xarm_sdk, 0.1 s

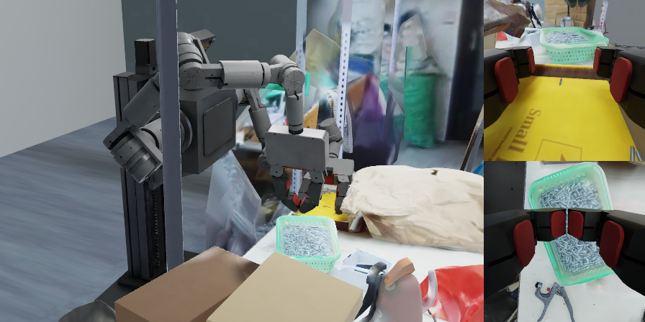R 496 -133 142, 0 29 -96, 100 -2 0, 3. L 512 79 64, 11 -97 -21, -99 -10 -5, 106. Base. Head 0 30. Camera 918 -1691 884, -34 87 -34, 93 37 0
right.set_servo_cartesian([496.5, -132.8, 142.1, -179.7, -16.6, 88.9])
right.set_gripper_position(21)
left.set_servo_cartesian([512.0, 79.4, 64.0, -166.6, -77.7, -97.2])
left.set_gripper_position(850)
base.move(0.0, 0.0, 0.0)
head.move(0.0, 30.0)

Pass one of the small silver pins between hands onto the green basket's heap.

right.set_servo_cartesian([496.6, -132.9, 142.1, -179.7, -16.6, 88.9])
right.set_gripper_position(19)
left.set_servo_cartesian([512.8, 79.1, 55.4, -165.7, -79.1, -98.7])
